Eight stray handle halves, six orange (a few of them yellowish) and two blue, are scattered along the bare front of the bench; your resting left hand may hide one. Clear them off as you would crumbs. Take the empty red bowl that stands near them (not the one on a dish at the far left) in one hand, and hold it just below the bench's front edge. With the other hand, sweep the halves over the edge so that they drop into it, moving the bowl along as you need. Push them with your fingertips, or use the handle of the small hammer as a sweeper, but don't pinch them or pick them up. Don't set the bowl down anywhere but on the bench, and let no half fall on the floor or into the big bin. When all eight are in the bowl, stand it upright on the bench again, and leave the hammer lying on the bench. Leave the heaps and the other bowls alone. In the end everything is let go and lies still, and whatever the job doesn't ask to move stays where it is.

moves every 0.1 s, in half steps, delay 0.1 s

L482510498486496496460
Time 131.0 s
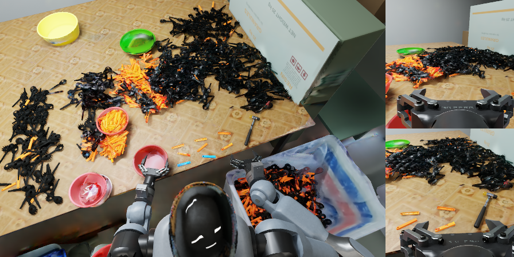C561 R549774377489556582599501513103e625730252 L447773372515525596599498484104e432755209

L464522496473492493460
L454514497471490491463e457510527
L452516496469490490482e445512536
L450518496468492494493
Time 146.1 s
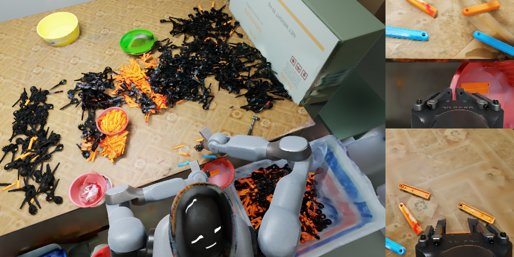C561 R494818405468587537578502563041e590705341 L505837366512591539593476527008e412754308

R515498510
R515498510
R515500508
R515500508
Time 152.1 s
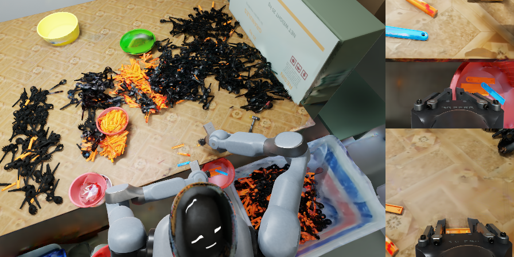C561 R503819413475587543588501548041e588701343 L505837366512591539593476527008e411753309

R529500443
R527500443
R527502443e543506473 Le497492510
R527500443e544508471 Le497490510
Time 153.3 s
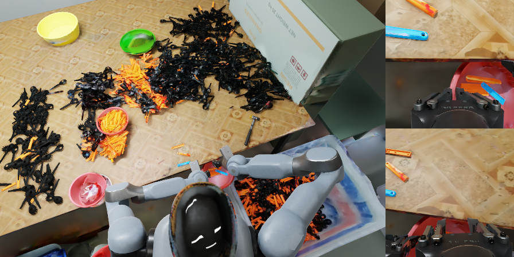C561 R521819382476587543588500548041e610700328 L505837366512591539593476527008e411752310

R461448510502504502500 L479500491
R441472523500508500500 L457500485e457484487
R431490526500506500500 L444500477e446482478
R436496531502506500500e452532535 L445498473
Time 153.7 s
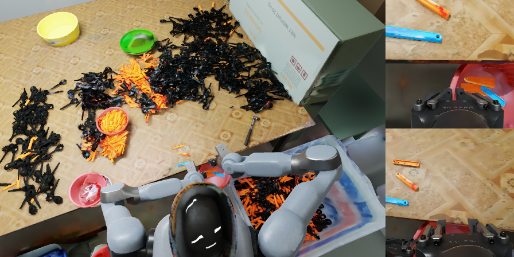C561 R511811384478587544589500545041e607700331 L497837364512591539593476527008e404750307

R436502529500506500500e450536530 L443498473
R436502529500506500500 L444498475
R436500531500506500500 L444498475
R438500531500508500500 L445498473
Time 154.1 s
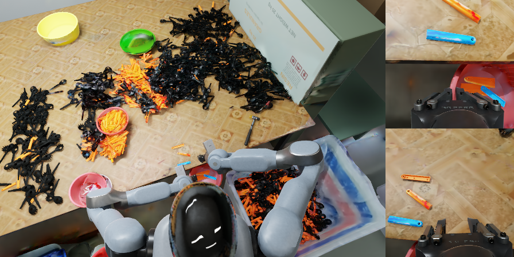C561 R498811389480587545591500541041e595706338 L485837360512591539593476528008e393745301

R438500533500508500500 L450498476
R436500533500508500500 L458498477e462486461
R440500531502506500500e446530516 L464500482e470488464
R444500530502506500500e450532510 L470500484
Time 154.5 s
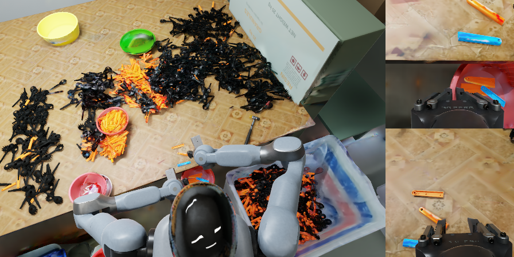C561 R485811395482587546593500537041e583710343 L475837355512591539593476527008e385741295

R457504523500506500500 L475496489
R459500519500506502500 L479498490
R472506517 L485498492
R476510513500504500500 L485498494
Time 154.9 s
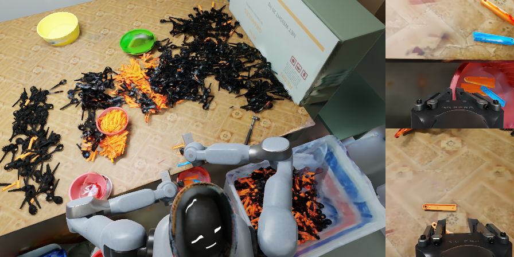C561 R476812399483587547594501534041e574714345 L469837353512591539593476527008e381739291

R485514510 L489498495
R487514507 L489500495
R493514505e493522493 L491500495
R496514502e497524492 L489500495
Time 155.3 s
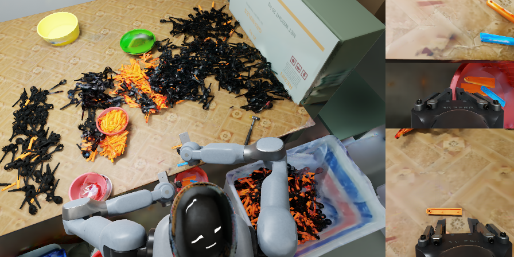C561 R474814401483587547595500533041e570716345 L467837353512591539593476527008e379737290

R498516500 L491498495
R498514502 L491500493
R498514500 L496500496
R500514500
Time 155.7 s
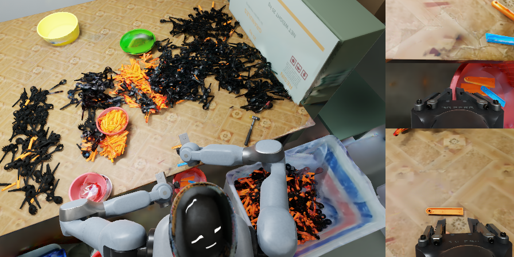C561 R473817401484587547595500532041e570719344 L465837352512591539593476527008e378736289

R500510500
hold
hold
hold
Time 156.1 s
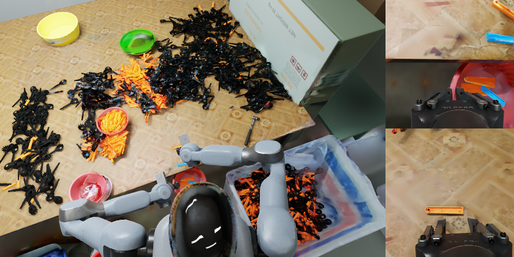C561 R473818401484587547595500532041e570720344 L465837352512591539593476527008e378736289

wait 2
R504502482
R506504466
R510506449
R509502441
R509500437e524524483
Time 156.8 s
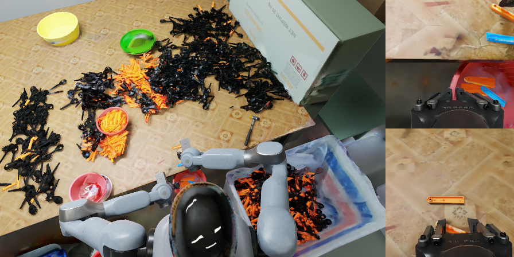C561 R475819393484587547595500532041e573722342 L465837352512591539593476527008e378736289

R508500434e524526481
R508500434
R508500434
R509500437
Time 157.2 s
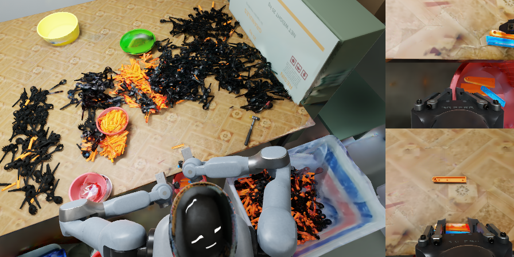C561 R477819380484587547595500532041e577725339 L465837352512591539593476527008e378736289

R509500437
R509500437e516522482
R511500437e516522480
R505472458
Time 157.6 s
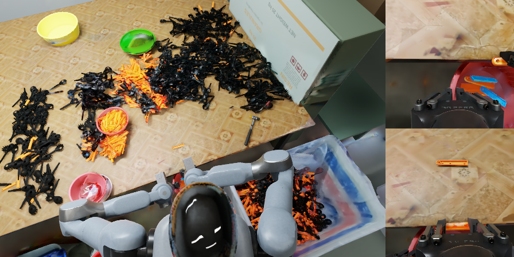C561 R479819368484587547595500532041e579727337 L465837352512591539593476527008e378736289

R500446482
R487450527
R480472552506500503500
R480488568508502503500
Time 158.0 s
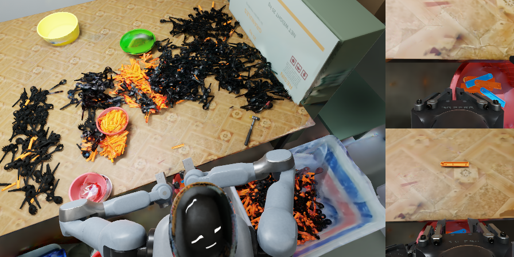C561 R477812370483586548595501532041e580726338 L465837352512591539593476527008e378736289

R480496568506500501500
R480496572506500501500
R480496572506502503500
R482498572506502501500
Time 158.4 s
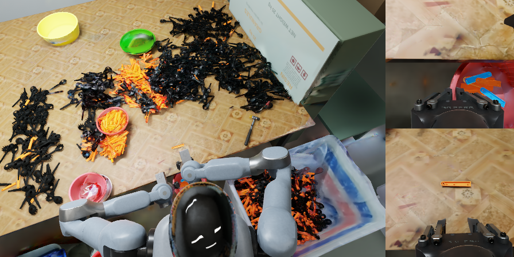C561 R473812383481584551595501533041e575725340 L465837352512591539593476527008e378736289

R482498570506500501500
R482496570506500501500e480510502
R483496573506502501500e478514499
R483500560504502502500
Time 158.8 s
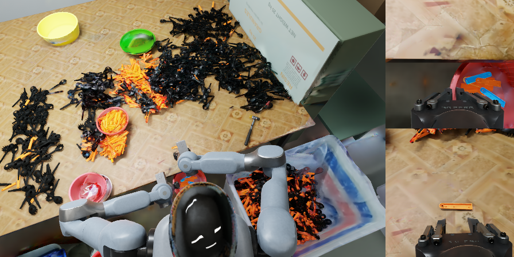C561 R468811397480582554594501533041e571725341 L465837352512591539593476527008e378736289

R486500555504502502500
R490500549506502501500
R491498543
R492506533
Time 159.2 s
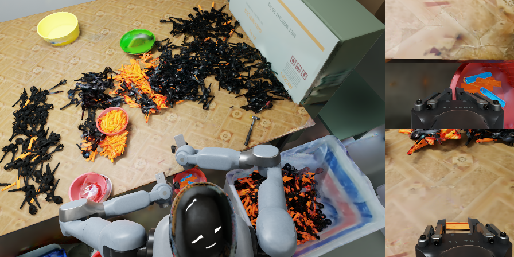C561 R465812406480580557595501532041e567726342 L465837352512591539593476527008e378736289

R495508528502500500500e488512497
R498512520e493516493
R499516510
R499514506
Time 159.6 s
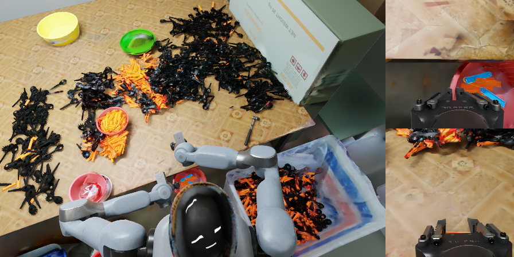C561 R464814410480579557595501533041e564728341 L465837352512591539593476527008e378736289

R500512504
R500514502
R500514502
R502514502
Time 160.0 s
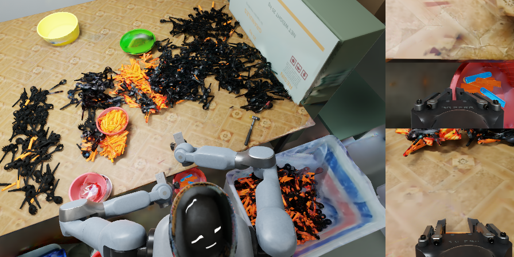C561 R464816411480579557595501533041e563729341 L465837352512591539593476527008e378736289

R502512500
R500508500
Re501510494
Re503510494
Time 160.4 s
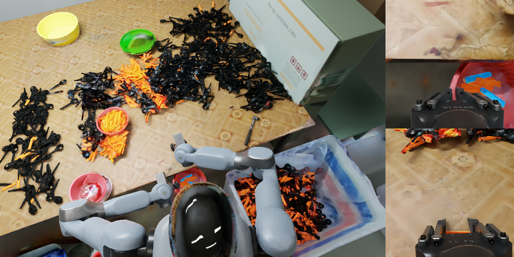C561 R464818411480579557595501533041e563729341 L465837352512591539593476527008e378736289

hold
hold
R504498500
hold
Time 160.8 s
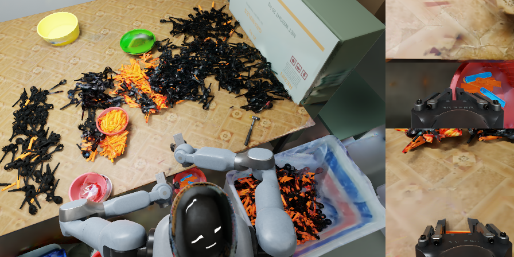C561 R464819411480579557595501533041e563731340 L465837352512591539593476527008e378736289

hold
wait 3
R506502483
R514506463
R517506444
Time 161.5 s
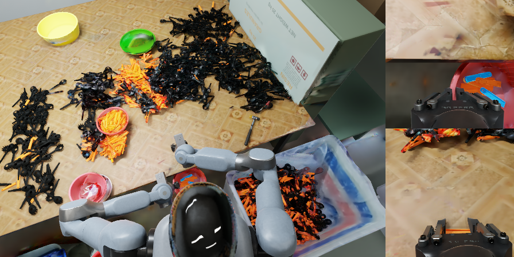C561 R466818408480579558595501532041e565731339 L465837352512591539593476527008e378736289

R518504434
R516502429
R518502430e537524472
R518502430e536526470
